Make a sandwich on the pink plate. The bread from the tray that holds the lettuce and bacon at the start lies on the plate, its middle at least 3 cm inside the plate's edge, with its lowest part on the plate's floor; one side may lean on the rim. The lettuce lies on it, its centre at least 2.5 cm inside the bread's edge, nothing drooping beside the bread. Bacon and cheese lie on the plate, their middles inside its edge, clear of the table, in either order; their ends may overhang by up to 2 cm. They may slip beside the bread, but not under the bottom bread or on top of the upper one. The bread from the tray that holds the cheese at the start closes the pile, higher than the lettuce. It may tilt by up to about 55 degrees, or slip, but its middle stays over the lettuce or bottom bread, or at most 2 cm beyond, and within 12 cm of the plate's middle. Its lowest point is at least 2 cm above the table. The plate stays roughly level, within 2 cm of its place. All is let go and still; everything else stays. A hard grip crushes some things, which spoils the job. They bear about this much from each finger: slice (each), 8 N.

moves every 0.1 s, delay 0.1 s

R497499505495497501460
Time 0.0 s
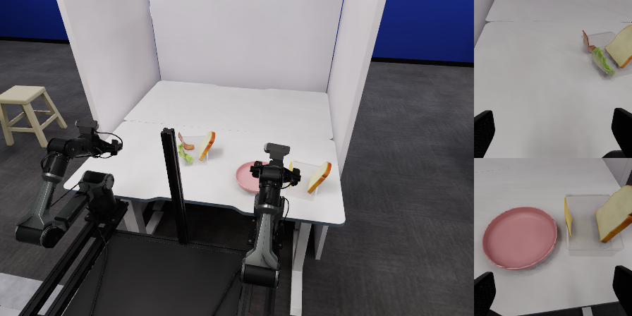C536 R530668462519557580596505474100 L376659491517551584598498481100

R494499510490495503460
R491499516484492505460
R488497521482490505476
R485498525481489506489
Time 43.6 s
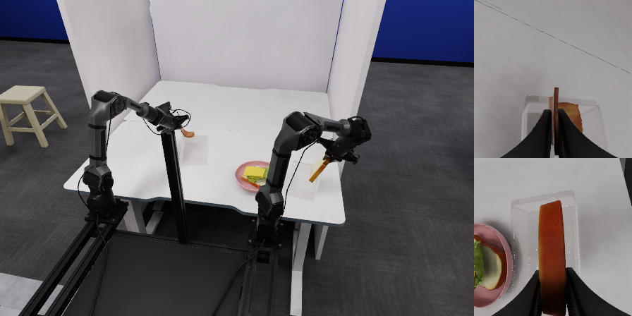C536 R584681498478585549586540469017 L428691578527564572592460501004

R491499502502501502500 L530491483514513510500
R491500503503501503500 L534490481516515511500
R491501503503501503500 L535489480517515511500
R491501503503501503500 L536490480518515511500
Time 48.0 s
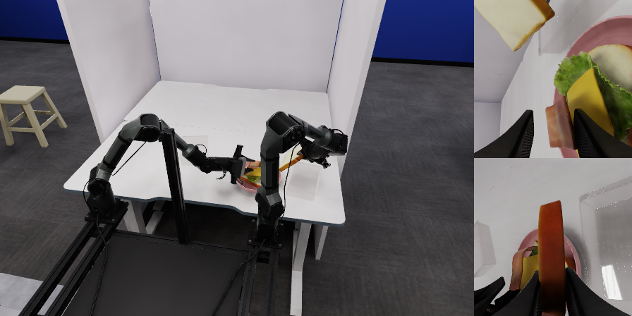C536 R559679503466566567571565473017 L512699512583536543483589459034

L492478485501499497500
L494479489501499497500
L495481492
L496484494
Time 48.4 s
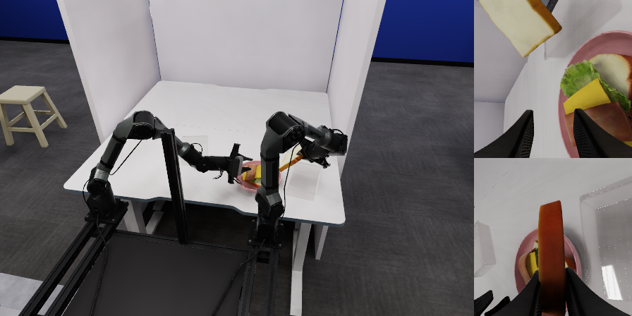C536 R559679503465566567571565473017 L510693508583535544484590459034

L497485495
L497487495
L498490495
L498492494
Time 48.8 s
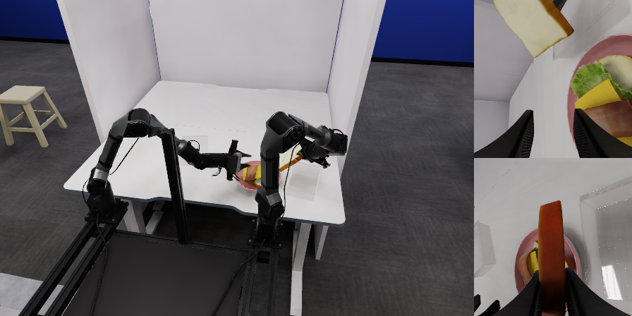C536 R559679503465566567571565473017 L508689507583533545486590460034

L498492494
L498493494
L499495495
L500498496
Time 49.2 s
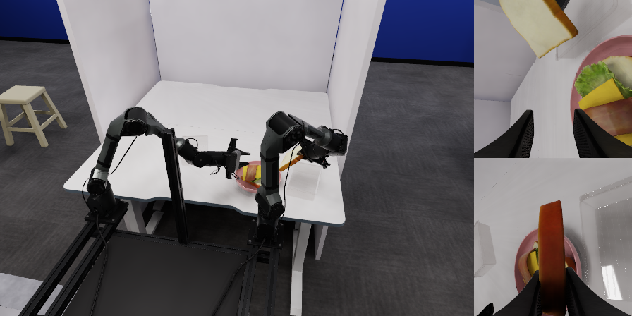C536 R559679503465566567571565473017 L507686506583533545486590460034

L501500496
L501500496
L501500496
L501500496
L501500497
L501499498
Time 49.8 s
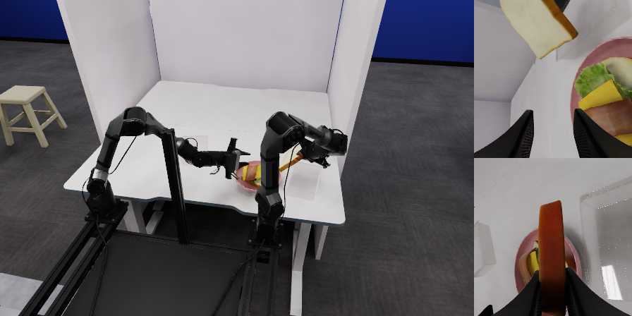C536 R559679503465566567571565473017 L507686506583533544485590460034

hold
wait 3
R490501503501500504500 L494497499494500499500
R480502505502500508500 L487494498488500499500
R468503507503501512500 L479493496482500500500
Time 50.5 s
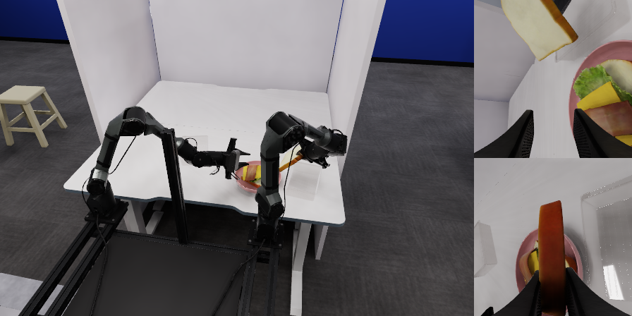C536 R557679503464565567570566473017 L506685505584534543487589456034

R463502509503501513500 L475494495480500501500
R460502510504501514500 L472497495478499502500
R460503510504502515500 L470499494477498502500
R460505510504502515500 L468500494477496503500
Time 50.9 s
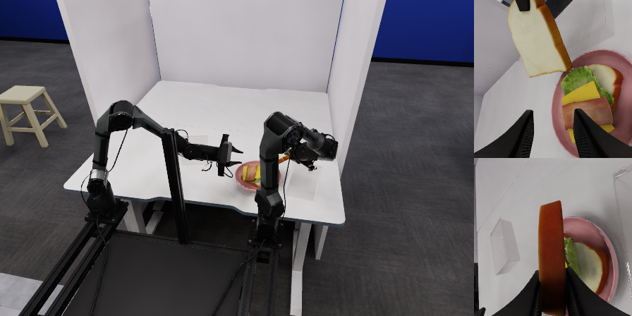C536 R545681506456556570559577475017 L499682502583542536488576437034

R461505510504502515500 L467500494477495504500
R464509510504501514500 L467500494477495504500
R466512509504501514500 L466501494477494505500
R474518507503501512500 L465501494478492506500
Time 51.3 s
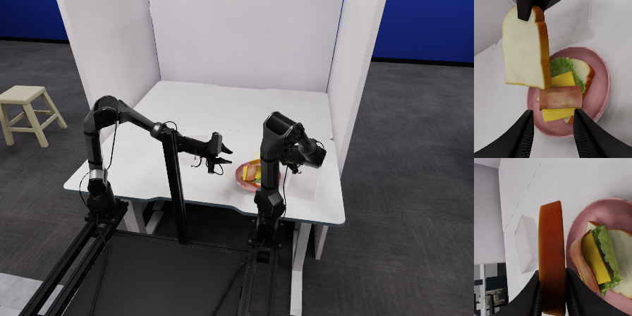C536 R532683509448545573544587477017 L488680500580553528492556418034

R480522505502502510500 L464502494479491507500
R488523503501501506500 L463502495479490507500
R493523501501501503500 L462502495479490507500
R497520500 L462502494479489507500
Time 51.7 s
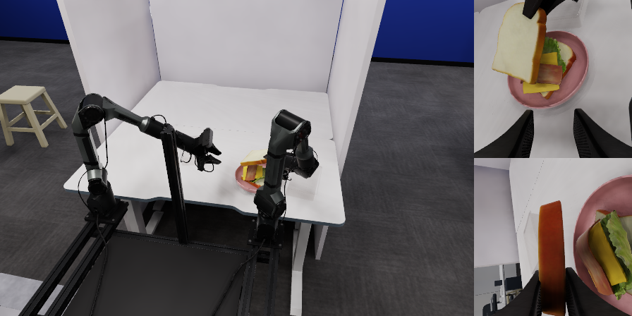C536 R526690510446538575535591478017 L477679497574563524499536407034

R497518500 L462501492480488507500
R498511500500499500528 L462501492481486508500
R498506500500499501528 L460502493483485509500
R497502499500499501516 L461503495485485509500
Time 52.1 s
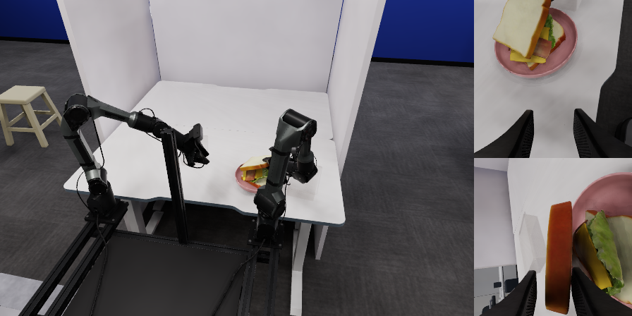C536 R526694511446538575535591478036 L466678494567572518512514402034

R497501499 L461503495486484510500
R502501495 L466503497489486509500
R506501491 L470503498491487508500
R512500487 L480503500495492506500
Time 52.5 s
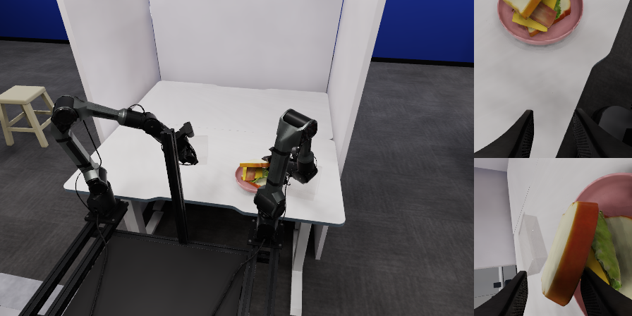C536 R526695510447538576534591478044 L455677492558580517528500404034

R514499485 L488504502498496504500
R516496485 L494503503
R516495485 L496503503
R514485486499499500500 L497503503
